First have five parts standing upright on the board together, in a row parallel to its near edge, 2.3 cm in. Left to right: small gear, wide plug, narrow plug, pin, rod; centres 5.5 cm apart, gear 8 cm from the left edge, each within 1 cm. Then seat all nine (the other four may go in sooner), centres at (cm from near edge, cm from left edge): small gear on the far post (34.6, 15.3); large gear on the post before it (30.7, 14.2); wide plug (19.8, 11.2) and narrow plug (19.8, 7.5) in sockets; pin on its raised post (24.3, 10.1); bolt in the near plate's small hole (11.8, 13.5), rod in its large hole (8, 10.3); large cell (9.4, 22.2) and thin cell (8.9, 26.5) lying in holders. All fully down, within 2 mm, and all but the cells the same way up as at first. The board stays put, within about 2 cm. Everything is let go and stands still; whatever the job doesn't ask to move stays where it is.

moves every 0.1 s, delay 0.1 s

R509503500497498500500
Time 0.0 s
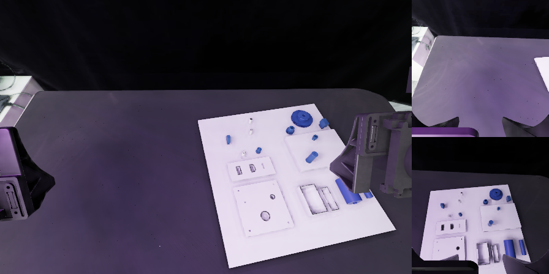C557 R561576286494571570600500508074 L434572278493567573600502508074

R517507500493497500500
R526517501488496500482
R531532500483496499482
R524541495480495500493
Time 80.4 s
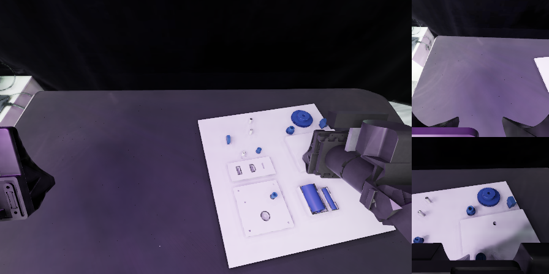C557 R568616311501562579600500499036 L434572278493567574600502508074

hold
hold
R500499501500500500464
R500499501500500500464
R500499501500500500478
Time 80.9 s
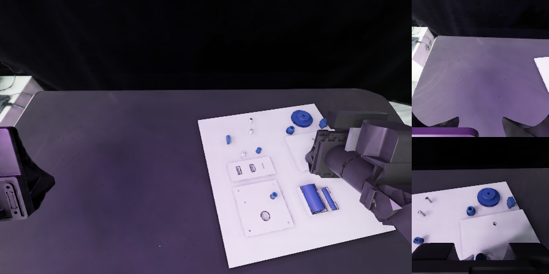C557 R568616311501562579600500499013 L434572278493567574600502508074

R500499501500500500488
R500499501500500500488
R500499501500500500488
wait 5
R500481503503500500490
R500464506505500500490
R500460505505500500490
R500457505505500500490
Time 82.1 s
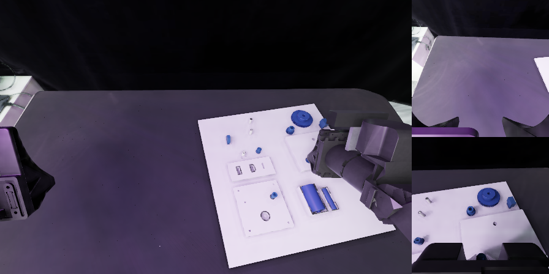C557 R568613311501562578600500499013 L434572278493567574600502508074

R503456501505500501490
R505457498505500502490
R509470481502500501490
R513483467500500500490
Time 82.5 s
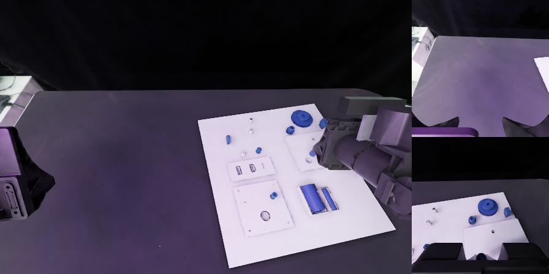C557 R568604311501558581600500499012 L434572278493567574600502508074

R515494460498500499490
R515505451496501499490
R514508449496501500490
R514506452497501500490
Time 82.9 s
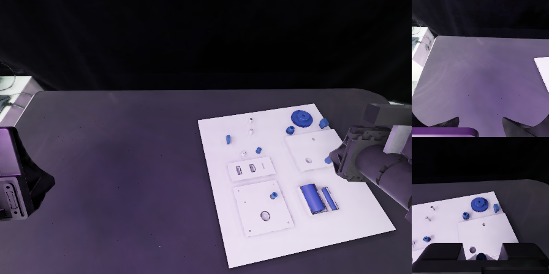C557 R574602300505558582600500494012 L434572278493567574600502508074

R515502453499501500490
R514502454500501500490
R512505455
R512510454498500500490
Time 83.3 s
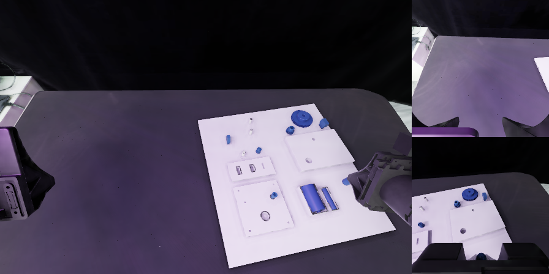C557 R580601288510555583599499488012 L434572278493567574600502508074

R511512456498500500490
R508514458
R507514466499499500490
R506514473501498499490
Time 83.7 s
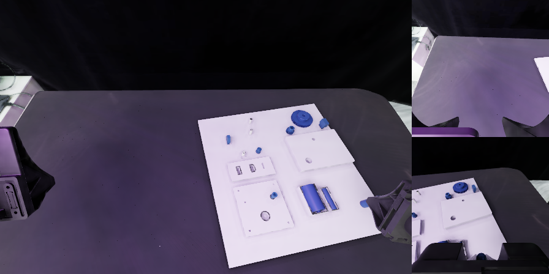C557 R585603277514554583599499483012 L434572278493567574600502508074

R503513480
R499513488500497500490
R497510495499496500490
R497510497499496500490
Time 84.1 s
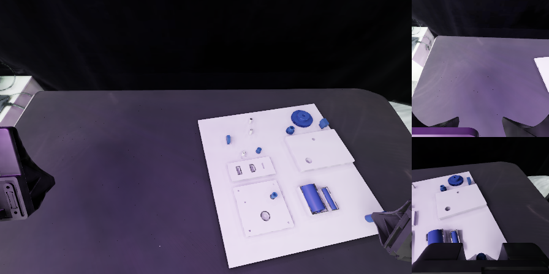C557 R586607273515556582598499482012 L434572278493567574600502508074

R497511498499496500490
R497512498499496500490
R498512498499497500490
R498510498500497500490
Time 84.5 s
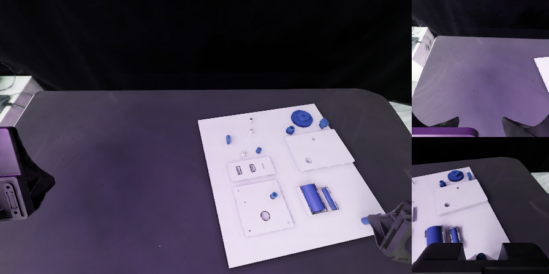C557 R586610272514558580599500483012 L434572278493567574600502508074

R498507499501498500490
R497504500501499500490
R497502500
R498502500
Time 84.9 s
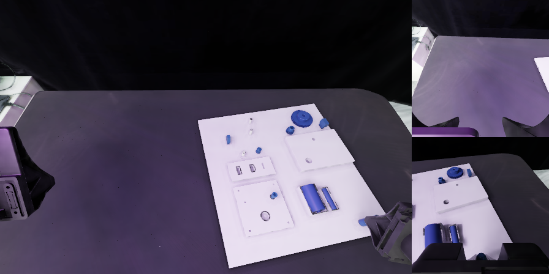C557 R586612272514559580599500483012 L434572278493567574600502508074

R498501499
R498501499
R498501499
R498502499
R498501499
R498501499
R498501499
R498502499
R498502499
R498501499
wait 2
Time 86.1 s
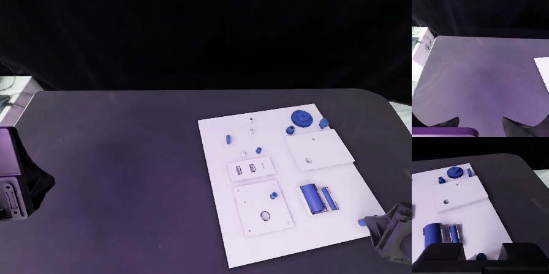C557 R586612272514559580599500483012 L434572278493567574600502508074

R498503499500499501490
R498506498
R499508498498500501490
R498511497497500502490
R498511497496500502490
R498510498497500502490
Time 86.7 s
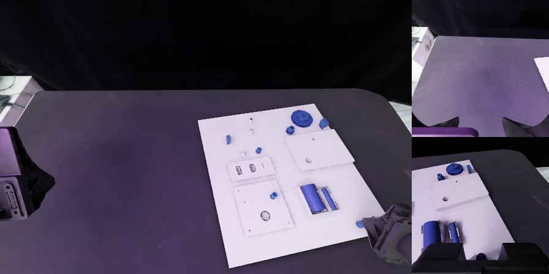C557 R586614271513561578599500483012 L434572278493567574600502508074

R499507498
R499504499
R499502499
R499502499
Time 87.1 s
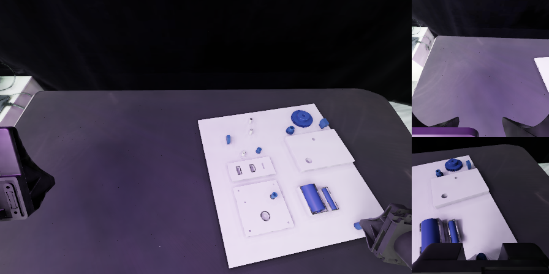C557 R585615271513562577599501483012 L434572278493567574600502508074

R499502499
R499502499
R499502499
R499502499
R499502499
R499502499
R499502499
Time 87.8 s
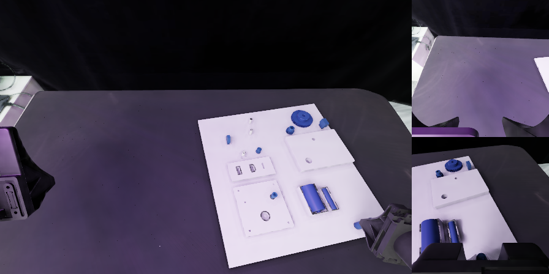C557 R586616271513562578598501483012 L434572278493567574600502508074

R499502499
R499502499
R499500499
R499498499500499500490
R499498499500499500517
R499498499500499500517
R498498499500499500517
R498498499
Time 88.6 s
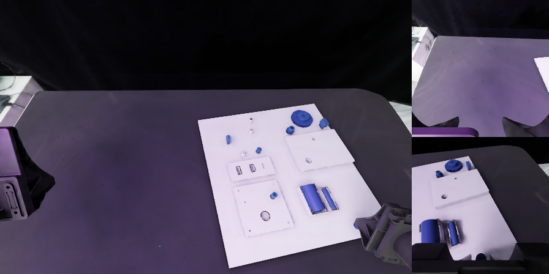C557 R586616271513562578598501483030 L434572278493567574600502508074

R498498499
R499498499
R499486500501499499500
R500474502502499499500
R500469501
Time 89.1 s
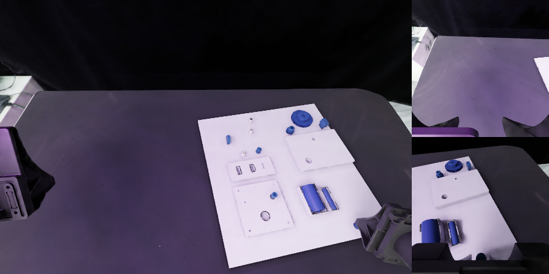C557 R585615271513562578598501483030 L434572278493567574600502508074

R501466503
R498470506500497500500
R495476506497494501500
R496480519497493500500
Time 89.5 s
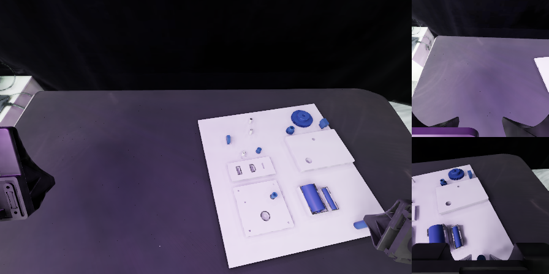C557 R585607272512560579599501484030 L434572278493567574600502508074

R499482532499492499500
R501484541501492498500
R502483547503492497500
R504480554506491497500
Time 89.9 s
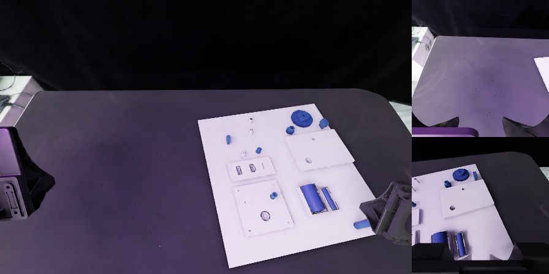C557 R584607279506566575599503489030 L434572278493567574600502508074

R505477557507491496500
R505478559508491496500
R504479559508491496500
R503481557507491496500
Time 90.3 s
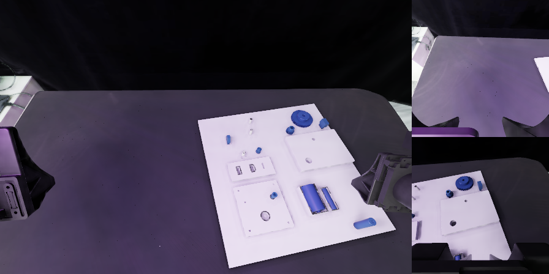C557 R585606294501565576600503496030 L434572278493567574600502508074

R503485557505491497500
R502489557503490497500
R502491549503491497500
R501493546502491498500
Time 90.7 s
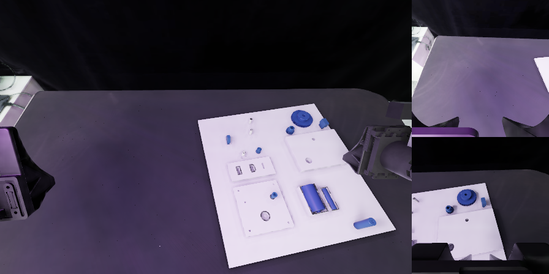C557 R586606309496565576600502503030 L434572278493567574600502508074

R501494546502491498500
R501494548502491498500
R499497547501491498500
R498500544499491498500
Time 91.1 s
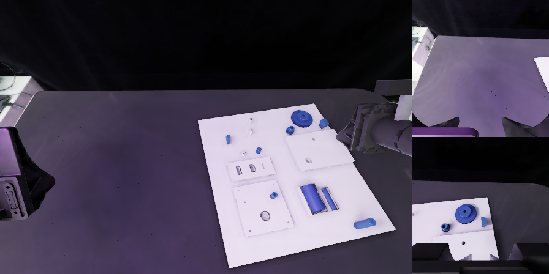C557 R587606323492563577600501509030 L434572278493567574600502508074

R498501540499491498500
R499504534498492499500
R498506526498493499500
R498506522498494499500
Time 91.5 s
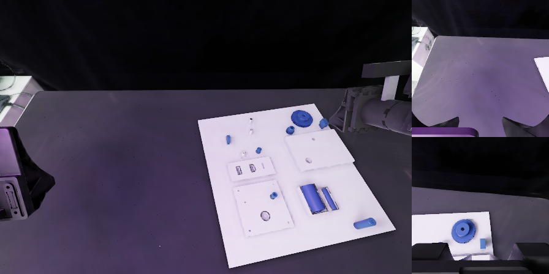C557 R587607335488563577599501515030 L434572278493567574600502508074

R497505515498495499500
R497507509499495499500
R497508506499496499500
R498509505500497499500
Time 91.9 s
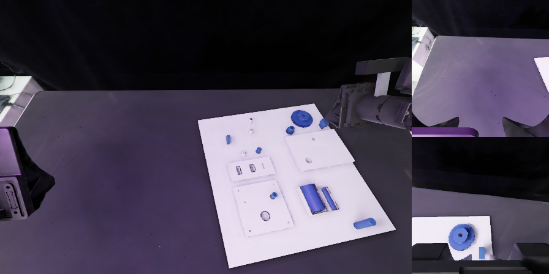C557 R587609338486564576598501517030 L434572278493567574600502508074

R499511505500497499500
R499512505500497498500
R499511505501498498500
R499509505
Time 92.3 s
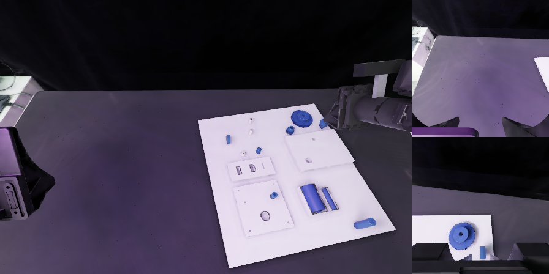C557 R587611338485564575598502518030 L434572278493567574600502508074

R499507504
R501507504500500498500
R504507504500503498500
R503507504
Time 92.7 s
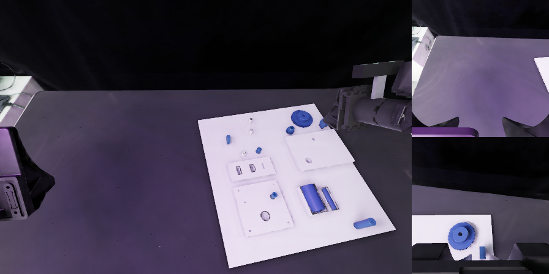C557 R587611338485564575598501518030 L434572278493567574600502508074

R503507504
R503507503
R503507503
R503507503
R503507503
R503507503
R503507503
R503507503
R503507503
R502507503
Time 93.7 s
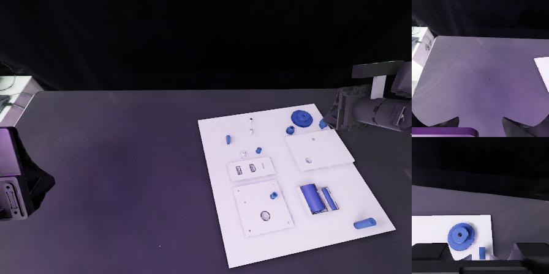C557 R587611338487564576599500517030 L434572278493567574600502508074

R501506502
R501503501
hold
hold
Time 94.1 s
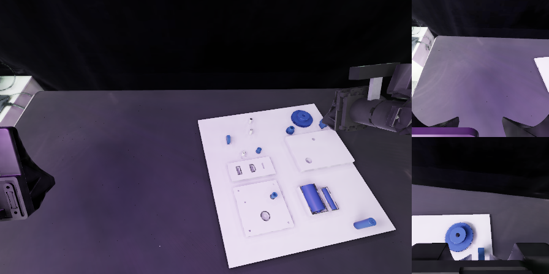C557 R587613339488564576599500516030 L434572278493567574600502508074

hold
R501496506502500500500
R502493511503500499500
R502495512503500499500
R502496513503499499500
R501494514504499499500
R502492516505499499500
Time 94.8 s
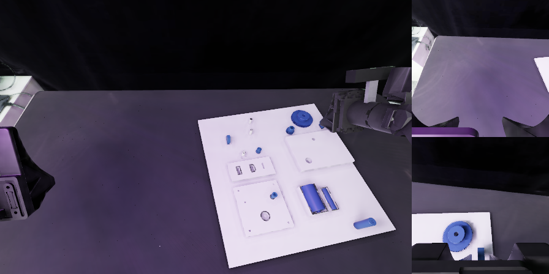C557 R587617339487566574599501516030 L434572278493567574600502508074

R501491513505499499500
R501492511504499499500
R500492509503499499500
R500495507
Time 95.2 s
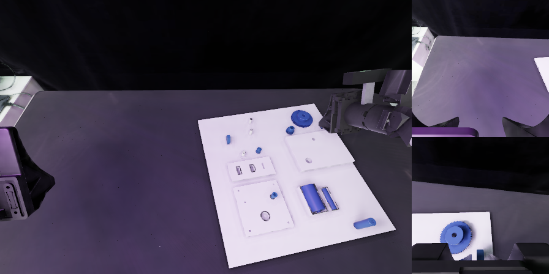C557 R588618340488565575599500516030 L434572278493567574600502508074

R500498505502499500500
R500499503
R500499503
hold
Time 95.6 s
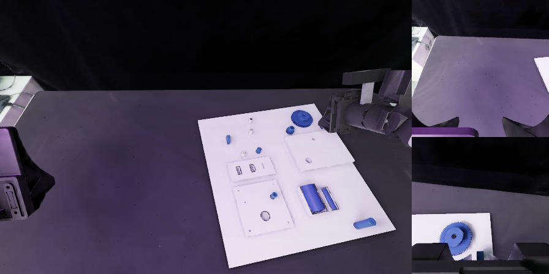C557 R588618340488564576599500516030 L434572278493567574600502508074

hold
hold
hold
R500501499499500500471
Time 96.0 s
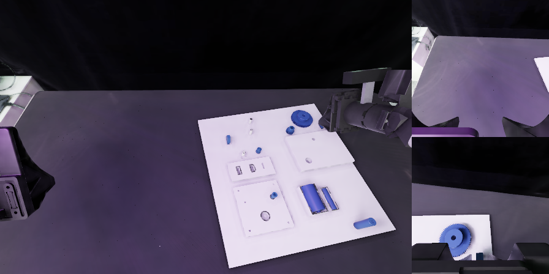C557 R588617341488564576599500516030 L434572278493567574600502508074

R500501499499500500471
R500501499499500500485
R500501499499500500492
R500501499499500500492
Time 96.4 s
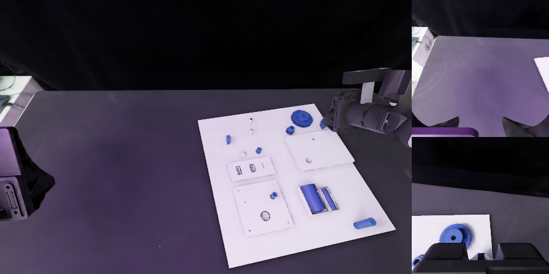C557 R588618341488564576599500516009 L434572278493567574600502508074

R500501499499500500492
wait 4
R500488500501500500492
R500474502503500499492
R500462502504500499492
R500449503506500498492
R496449494505500499492
R492448485505500499492
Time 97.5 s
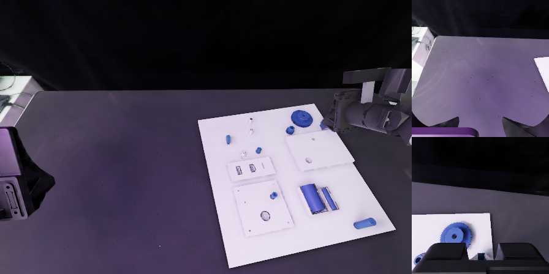C557 R587616339487566574599501516009 L434572278493567574600502508074

R485446477507499499492
R479451468508499499492
R482464472506500500492
R482471472506501500492
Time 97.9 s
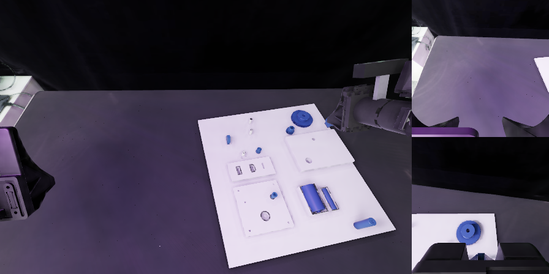C557 R582606331486563576598500518009 L434572278493567574600502508074

R483473472507501499492
R482474468507501499492
R481470470509501499492
R481467472511501499492
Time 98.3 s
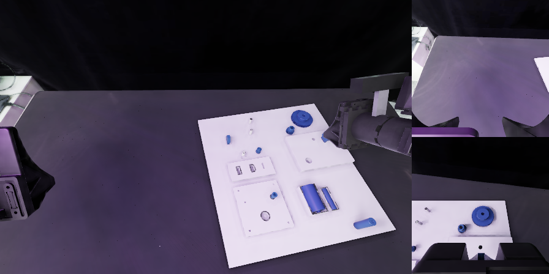C557 R575606319485565575598500519009 L434572278493567574600502508074

R482469473511502500492
R482473472510502500492
R481476471510502500492
R482478471509502500492
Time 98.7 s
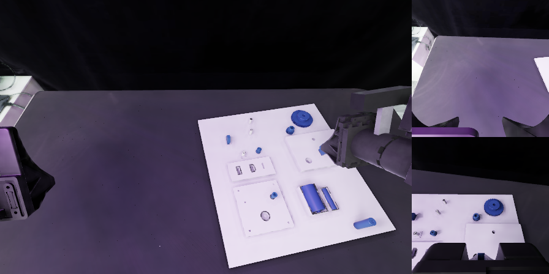C557 R569603308485563576598500519009 L434572278493567574600502508074

R482481470508502501492
R483484470507502501492
R483488466505502501492
R488489475504502501492
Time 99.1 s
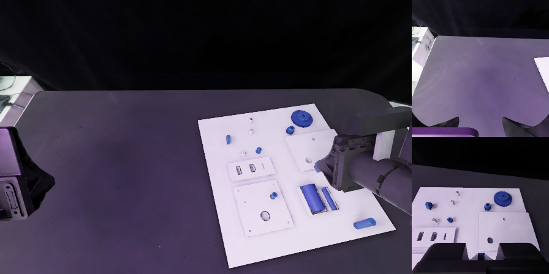C557 R562602296484562577598500520009 L434572278493567574600502508074

R487490473504502501492
R486494468503503501492
R483498462503502501492
R482499460502502502492
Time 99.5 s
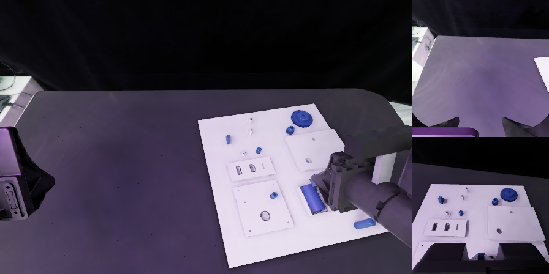C557 R556601287483560579598499521009 L434572278493567574600502508074

R483500461502503502492
R485502462501504502492
R485507461501504501492
R487510462500505501492
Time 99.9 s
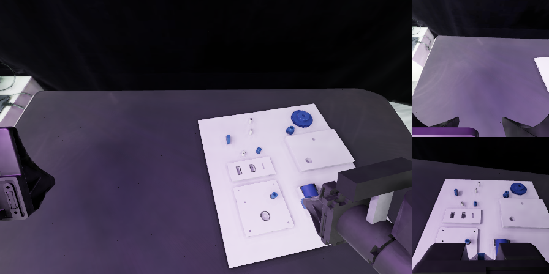C557 R549601276482558580597500523009 L434572278493567574600502508074

R489512464500505501492
R492513473502505503492
R494513482504506503492
R498510490503506503492
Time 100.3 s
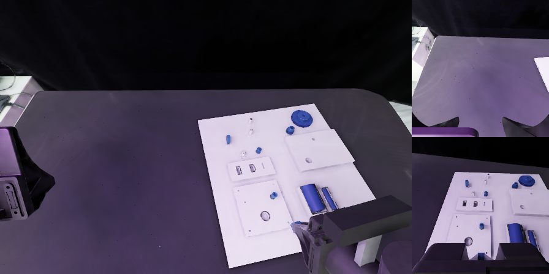C557 R543607266481558579597500523009 L434572278493567574600502508074

R500506498503505503492
R502501504504505503492
R501503504504503502492
R501505504503502502492
